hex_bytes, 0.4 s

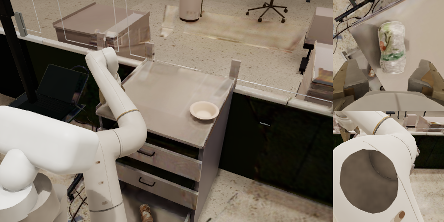R -241 805 1122, 1 93 35, 78 -23 59, 96. Camera 1678, 1 62 78, 100 -2 0

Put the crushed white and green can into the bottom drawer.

83685285C8007F880068B
